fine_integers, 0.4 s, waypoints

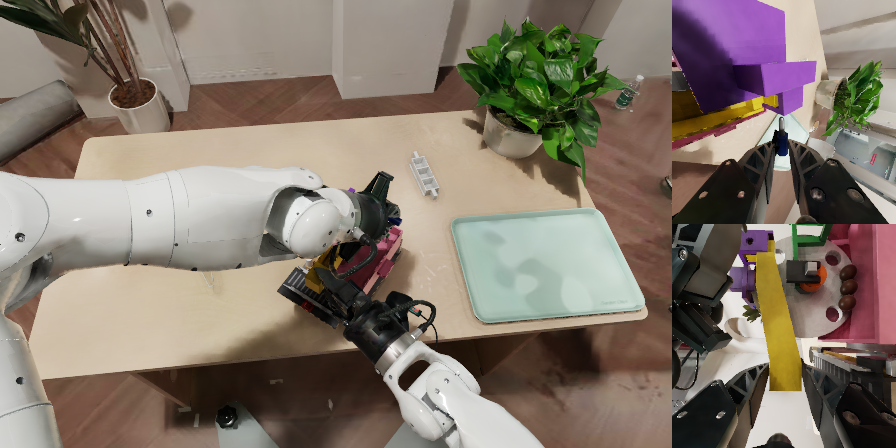R 389 28 153, 77 64 1, 1 0 -100, 33. L 474 -100 200, 40 -61 -69, 56 -43 71, 12. Camera 83 16 816, 53 -2 -85, -5 -100 0
38898,2751,15331,-14550,6756,-6928,3306,47386,-10022,20014,21419,9240,1712,1237

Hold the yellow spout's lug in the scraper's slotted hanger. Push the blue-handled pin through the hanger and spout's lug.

38897,2751,15331,-14556,6776,-6941,0,48021,-9724,20058,21164,9568,1667,0
